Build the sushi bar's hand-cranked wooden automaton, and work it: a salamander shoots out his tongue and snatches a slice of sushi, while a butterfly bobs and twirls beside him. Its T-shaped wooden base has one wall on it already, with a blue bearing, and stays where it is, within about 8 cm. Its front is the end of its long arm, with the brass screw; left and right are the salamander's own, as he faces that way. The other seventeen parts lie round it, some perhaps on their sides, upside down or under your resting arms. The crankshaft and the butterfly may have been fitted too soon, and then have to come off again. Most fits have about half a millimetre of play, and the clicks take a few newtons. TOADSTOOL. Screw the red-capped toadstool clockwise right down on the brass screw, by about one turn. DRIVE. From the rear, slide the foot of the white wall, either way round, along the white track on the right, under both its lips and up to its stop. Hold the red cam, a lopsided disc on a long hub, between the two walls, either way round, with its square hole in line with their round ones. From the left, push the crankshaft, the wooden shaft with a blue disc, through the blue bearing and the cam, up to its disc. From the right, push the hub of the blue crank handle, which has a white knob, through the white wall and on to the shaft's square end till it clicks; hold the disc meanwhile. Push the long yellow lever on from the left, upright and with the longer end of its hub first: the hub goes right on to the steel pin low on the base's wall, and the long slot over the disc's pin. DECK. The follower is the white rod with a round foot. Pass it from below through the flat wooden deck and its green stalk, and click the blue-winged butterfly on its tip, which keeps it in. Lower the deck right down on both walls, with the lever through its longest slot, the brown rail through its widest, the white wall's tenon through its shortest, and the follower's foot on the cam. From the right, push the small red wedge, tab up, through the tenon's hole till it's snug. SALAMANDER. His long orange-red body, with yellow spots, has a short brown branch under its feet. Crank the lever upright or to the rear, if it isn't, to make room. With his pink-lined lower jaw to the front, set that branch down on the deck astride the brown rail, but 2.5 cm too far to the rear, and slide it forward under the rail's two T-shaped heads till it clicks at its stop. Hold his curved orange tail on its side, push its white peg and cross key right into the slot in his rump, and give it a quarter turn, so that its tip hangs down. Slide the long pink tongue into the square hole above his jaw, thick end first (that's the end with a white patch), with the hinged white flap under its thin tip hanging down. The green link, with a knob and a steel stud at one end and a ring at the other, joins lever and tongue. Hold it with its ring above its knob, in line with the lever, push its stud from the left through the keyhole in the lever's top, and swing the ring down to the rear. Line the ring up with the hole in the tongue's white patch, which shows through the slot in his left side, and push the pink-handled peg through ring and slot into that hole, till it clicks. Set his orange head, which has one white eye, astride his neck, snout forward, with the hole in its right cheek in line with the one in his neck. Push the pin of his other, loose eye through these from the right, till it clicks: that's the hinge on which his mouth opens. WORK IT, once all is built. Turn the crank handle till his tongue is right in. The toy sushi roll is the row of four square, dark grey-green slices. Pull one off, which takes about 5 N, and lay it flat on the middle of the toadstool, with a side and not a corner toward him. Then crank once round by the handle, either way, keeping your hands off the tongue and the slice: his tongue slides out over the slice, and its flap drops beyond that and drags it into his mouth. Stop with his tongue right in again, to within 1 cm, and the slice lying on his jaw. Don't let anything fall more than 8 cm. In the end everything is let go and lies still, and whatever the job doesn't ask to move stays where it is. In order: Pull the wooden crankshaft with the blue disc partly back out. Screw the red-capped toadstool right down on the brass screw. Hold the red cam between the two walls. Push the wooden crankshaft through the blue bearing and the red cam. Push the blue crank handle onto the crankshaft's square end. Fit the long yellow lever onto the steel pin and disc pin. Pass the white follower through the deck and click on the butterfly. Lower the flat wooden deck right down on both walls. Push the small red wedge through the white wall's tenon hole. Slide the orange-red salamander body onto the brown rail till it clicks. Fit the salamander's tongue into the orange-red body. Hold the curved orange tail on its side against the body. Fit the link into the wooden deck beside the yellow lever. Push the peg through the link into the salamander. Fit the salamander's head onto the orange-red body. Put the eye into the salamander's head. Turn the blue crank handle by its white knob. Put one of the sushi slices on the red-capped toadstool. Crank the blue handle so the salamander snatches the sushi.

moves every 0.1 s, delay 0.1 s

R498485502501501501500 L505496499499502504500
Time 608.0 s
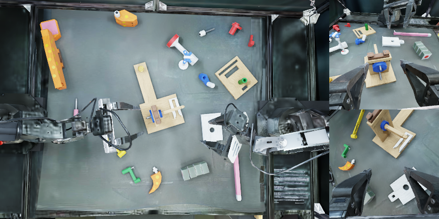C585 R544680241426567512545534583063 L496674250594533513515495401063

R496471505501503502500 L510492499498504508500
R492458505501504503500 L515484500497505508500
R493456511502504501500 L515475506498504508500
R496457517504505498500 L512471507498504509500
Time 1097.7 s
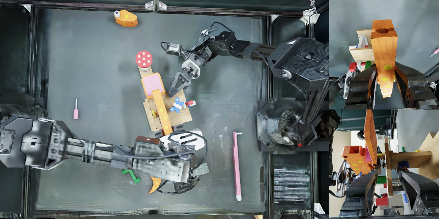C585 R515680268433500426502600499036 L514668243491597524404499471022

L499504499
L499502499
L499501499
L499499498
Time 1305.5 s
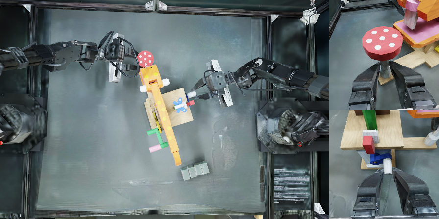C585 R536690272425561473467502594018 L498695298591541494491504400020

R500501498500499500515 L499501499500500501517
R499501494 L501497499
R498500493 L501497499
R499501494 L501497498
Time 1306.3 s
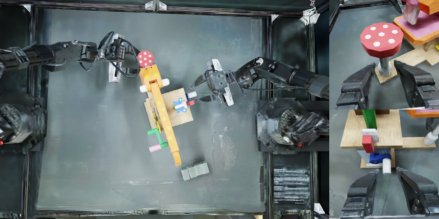C585 R537689272426561472466502594033 L497695297590542493490503401037

R509494505 L486492504
R508495505 L487494504
R508495504 L488494502
R507495505 L487494502
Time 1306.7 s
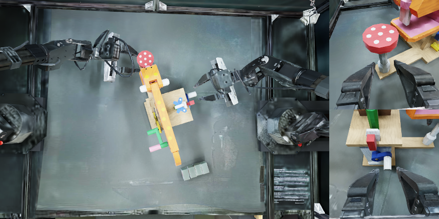C585 R540686273426561472466502594033 L493693298590542493490504401037

R507495505 L488494502
R507496505 L488494502
R508495505 L488495502
R507496504 L489496502
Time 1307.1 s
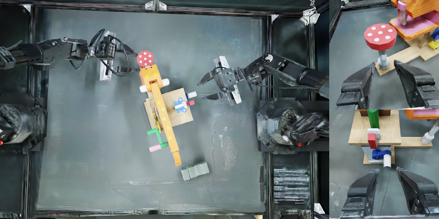C585 R541685273426561472466502594033 L491692298591542493490504401037

R504498504 L493497502
R502500503 L495498501
R502500502 L495498502
R502500503 L495499501
R501500503 L496498501
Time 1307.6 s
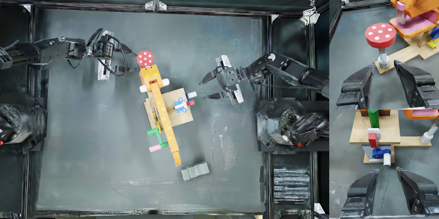C585 R542684274426561472466502594033 L489691298591542493490504401037

R501500502 L497498501
L498499501
hold
hold
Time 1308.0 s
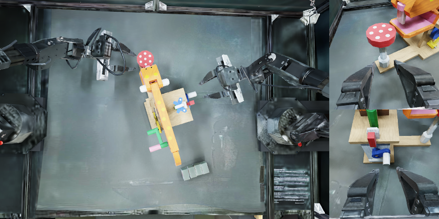C585 R542684274426561472467503594033 L489691298591542493491504400037

hold
hold
R504490493498499504524 L496500485496500501520
R508481485496498507524 L492500470493500502520
R510476481495498509512 L492500462492501503511
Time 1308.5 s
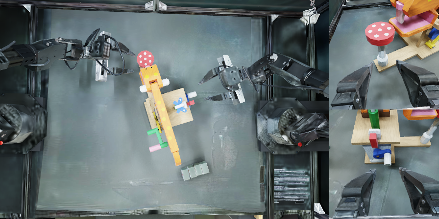C585 R544681272424557470466504594056 L487691295590542493493499400055

R509475476497497511500 L496499457494502504500
R508475473498497512500 L498498455495502505500
R507476472499497511500 L500498456496501505500
R500482472502499510500 L501498456498502505500
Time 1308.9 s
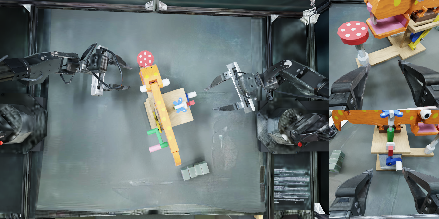C585 R547672263417546467463502593056 L485689281588546489492492401056

R493488472504500509500 L501499456499502505500
R488492470504499508500 L501498457500501505500
R486499470503500505500 L502499456500501506500
R485505472503501503500 L502499456500501506500
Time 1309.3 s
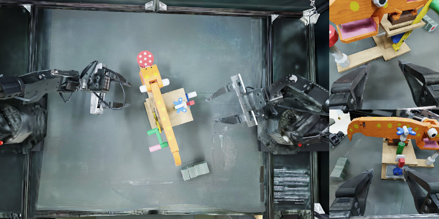C585 R544669255413539470465494594056 L486688267585551488492490401056

R484508472503501501500 L503499457500502505500
R487511471500501499500 L503499457501502506500
R489513471498500497500 L503499457501501507500
R490513471498500497500 L503498457501502507500
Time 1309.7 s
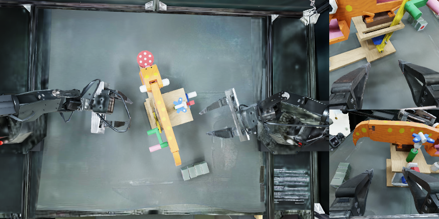C585 R540671245412538472466491594056 L486687252581557487492490401056

R493516469497499495500 L506497458501501506500
R496518467496497494500 L510494458501501506500
R497518468496497494500 L510493458501501506500
R499518467497497494500 L512493458502501506500
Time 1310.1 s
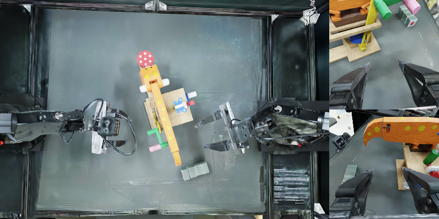C585 R538675235414541470465496594056 L487687238576564487492489401056

R501518466496497494500 L514492457502500506500
R504519466496496493500 L514495458502500506500
R504518468496496493500 L517498458502499507500
R505518468496496494500 L520499459503497506500
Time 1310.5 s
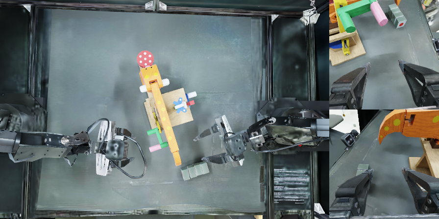C585 R539680225418545465462503593056 L491684225571569489495490401056

R505517469497497495500 L521499459503497506500
R506517470497497495500 L525501461504497505500
R507516472497498496500 L529503464504495504500
R507515474498498496500 L530503467504494503500
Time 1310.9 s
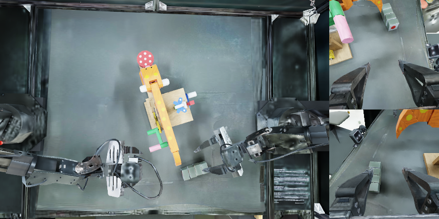C585 R541685215421548462461508592056 L498685213566575496503492400056

R507514476498499497500 L533505470505494501500
R506513479 L536507473505493500500
R505512481499500499500 L537509476505492499500
R505513485501501499500 L538510481505492498500
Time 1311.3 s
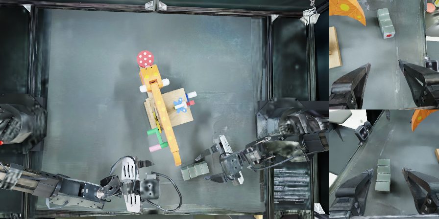C585 R543689209422549462462511592056 L509688205565576506514496401056

R505512488502501500500 L536510486505493497500
R503510491502502500500 L532508488504494496500
R503508493 L527506489503495496500
R503507494 L518503490503498497500
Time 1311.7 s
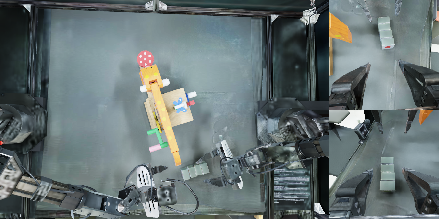C585 R543691207420549465466510593056 L519692203565574515524499403056

R502506495503500501500 L515502492503499498500
R502506497504501502500 L514502494502499498500
R503506496503501501500 L513502494502499497500
R503506497503501501500 L513501494502499497500
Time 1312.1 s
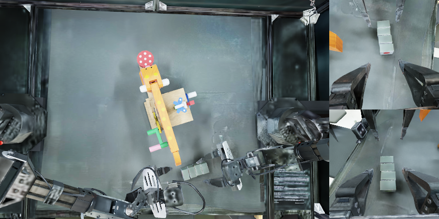C585 R543693207418548469469508595056 L523695203565573518527500404056

R502505497503500501500 L512501496502499497500
R503505497503500501500 L512500496502499498500
R503505497503500501500 L512499495502499497500
R503505496503500501500 L510499495502499498500
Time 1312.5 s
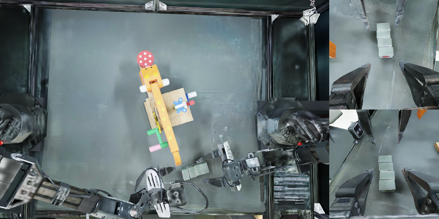C585 R543693207416548473472506596056 L526696202566572520529500404056

R503504496503499500500 L508498495
R503504497502498500500 L505497496
R502503496502497500500 L504496495
R502503496502497500500 L504497495
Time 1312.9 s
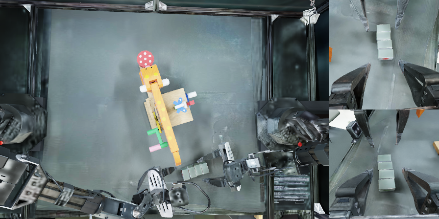C585 R544694207416548474473504596056 L527697203566572522530501405056

R501502497 L504495496
R501501498 L503497496
R501501498 L501499497
L500499497
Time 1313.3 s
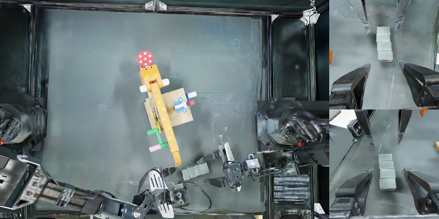C585 R544694207417548473471504596056 L528696202567571522530501405056

L500500497
hold
hold
hold
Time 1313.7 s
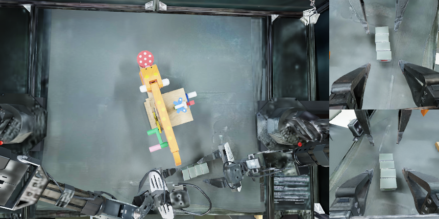C585 R544695207417548473471503596056 L528696202567571522530501405056

hold
R496509499 L504509502500501500500
R493516498 L508515503
R492513498499502500500 L507514503500501500500
R491510499 L508512506500501500500
R491509499 L508511507
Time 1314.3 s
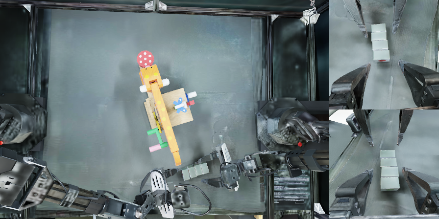C585 R543700205417549473471502596056 L529701200567571520526503403056

R492510500 L509511508
R492507501 L508509509499499499500
R494505502 L506506508
R494504501 L505506508499499500500
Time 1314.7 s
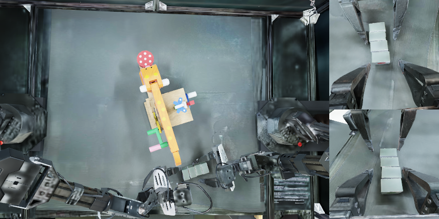C585 R541703205417549473470503595056 L531704201568571519525502403056

R493505501499502501500 L505507508
R493505502 L506507508499499500500
R494504502 L505507508
R495501502 L505503508
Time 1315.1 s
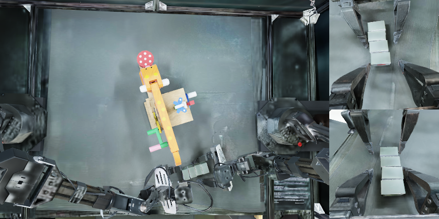C585 R540706204417549473471502596056 L532706201568571518524502403056

R496499503 L503501507
R496498502 L502500506
R497498503 L502499506
R497498503 L502499506
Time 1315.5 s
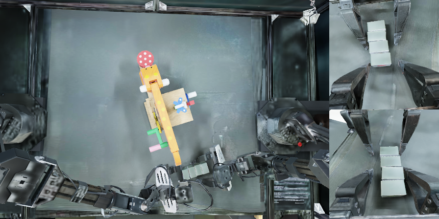C585 R540706204417549473471502596056 L532707201568571518524503403056

R498498503 L502500506
R498499501 L502499506
L501499504
L501499502
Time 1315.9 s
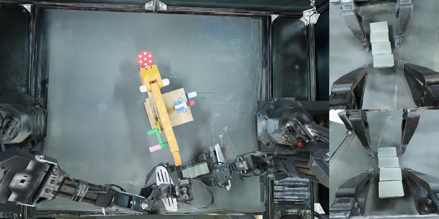C585 R539706205416549474472503596056 L533707203568571519525502403056

hold
hold
hold
R500499500500501500460 L500500499500501500460
R500499500500501500460 L500500500500501500460
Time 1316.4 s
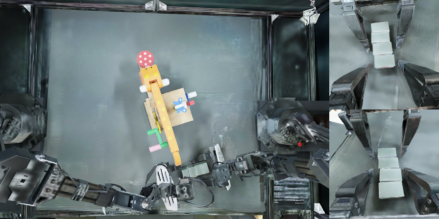C585 R539706205416548474473503596042 L533707203568571519525502403043

R500499500500500500460 L500499500500500500460
R501499498501499500465 L500500501501500500465
R501499498501499500465 L500500501501500500465
R500499499500500500465 L500500501501500500465
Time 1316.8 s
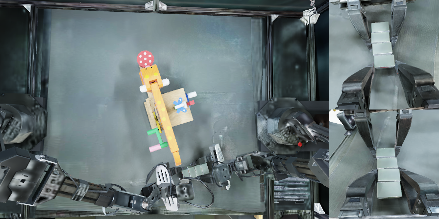C585 R539706205416549475473503596036 L533707203568571519525502403036

R501499499 L498500499
R503500499 L496499498
R503500499 L494500498
R504501500 L492499497
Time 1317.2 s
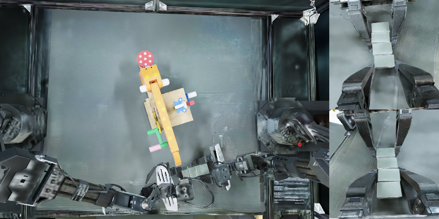C585 R539706205416549475474503596036 L533707203568571519525502403036

R505500501 L490499497
R506501501500498500490 L489499496
R506501499 L488500496
R506502499 L487500495
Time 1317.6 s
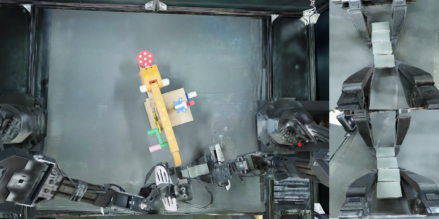C585 R539705205416548475473503596036 L532706203568570519525502403036

R504502499 L489500496
R502501501 L492498496
R501501501 L494498496
R499501501 L494499496
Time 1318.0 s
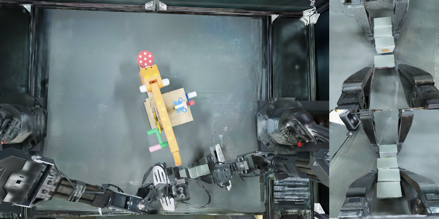C585 R540705205416548474472503596036 L530707203568571520526502403036

R500502502 L496498495
L497498497
hold
R500501502
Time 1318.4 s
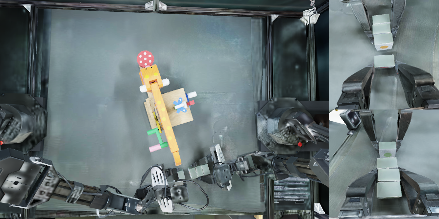C585 R540705204417548473471503596036 L529707202568571519525503403036

R500501502
R500501502
R500501502
R500501502
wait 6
R500501500500500500519
R500501501500500500519
R500501501500500500516
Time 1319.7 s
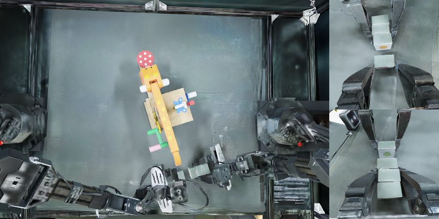C585 R540705205416548474472504596052 L529706202568571519525502403036

hold
hold
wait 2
R503492500 L497490500
R506485501 L493480500
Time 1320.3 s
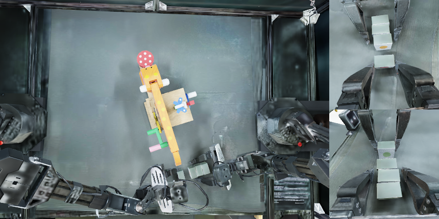C585 R540705205416548474472504596054 L529706202568571519525502403036

R508478500 L490472499
R509477500 L488471499
R508481498 L491483498
R507486498 L495493498
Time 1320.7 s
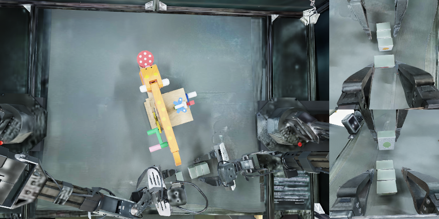C585 R542699207416548475473504596054 L526696202568571519526501404036

R506489497 L497500498
R505490496 L499501498
R505490497 L499501498
R504492497 L499500498
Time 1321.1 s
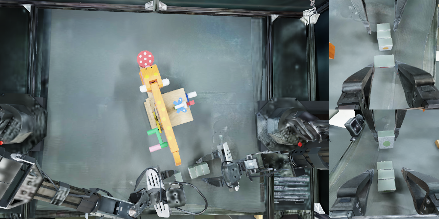C585 R543696207416548475473504596054 L526696202568571520526502404036

R503495496 L499500498
R501497496
R501497495
R501498496
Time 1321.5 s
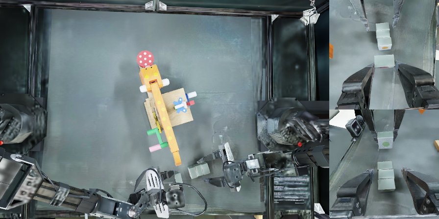C585 R544695207416549475473504596054 L525696202568571519525502403036

R501498496
R500498496
R500499498
hold
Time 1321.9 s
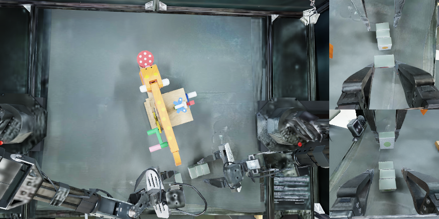C585 R544695206416548474472504596054 L525696202568571519525502403036

hold
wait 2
R499498496499497498482 L487495503495499499490
R499497492497494496482 L473491507490498499490
R496495491496493496490 L465487509486497498490
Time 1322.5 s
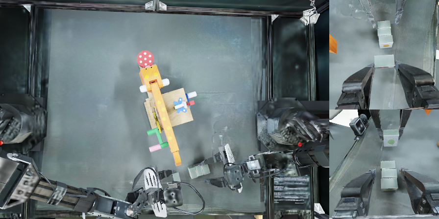C585 R545695204419550470468505595037 L521695203568572517526497404036

R495496495497496498500 L475492507490497499490
R495494499498497498500 L477494512491497499490
R495493502498497498500 L473494519490496499490
R493491505498497498500 L470491524487495498490
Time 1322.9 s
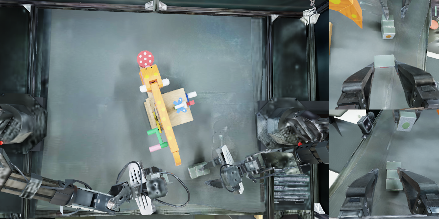C585 R545694203423553463462509592036 L511690205569572508529483406036

R494493504 L479495521491495499490
R493492507 L481496524491495499490
R493491511500500500500 L477496528490495498490
R491489516500500500500 L474494533488494498490
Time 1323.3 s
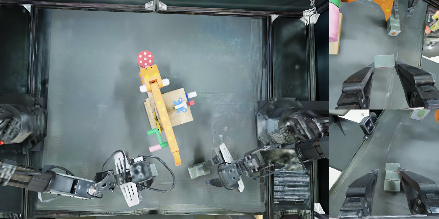C585 R544692204425554461460510591036 L502686212571570502533469411036

R493492512 L482498525492495499490
R493491516502501501500 L483499525492495499490
R493489519502502502500 L480498528490495498490
R491487526502503502500 L477495534488494497490
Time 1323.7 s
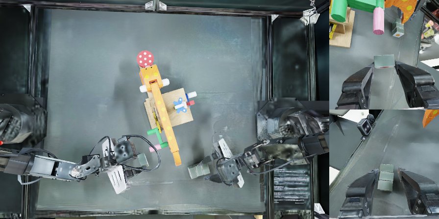C585 R543689209425554461459509591036 L495682220574567497536456418036

R493491519501503502500 L484501526493496499490
R495492522502503502500 L484501525492496499490
R496490526502504503500 L482500528489495499490
R496490531503505503500 L480497533488494498490
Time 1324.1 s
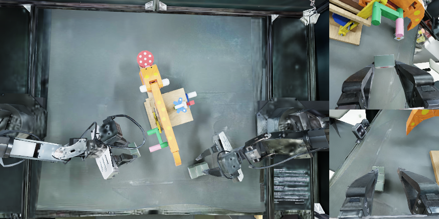C585 R541685216423552463461506592036 L488678228578562492537444426036

R498491534503505503500 L481495536487493498490
R500490535503506504500 L481495535486493499490
R501491534503506504500 L484497532487494500490
R503491532502505504500 L486496533487495503490
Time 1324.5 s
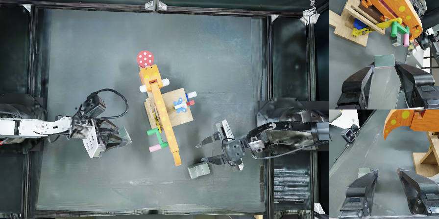C585 R540680227418549470466500594036 L482672240582556489539430440036

R505491534502505504500 L489494534486495505490
R505492531502505504500 L492495533488495505490
R507493530502505503500 L498492534488495507490
R510495530502505503500 L503488537486494509490
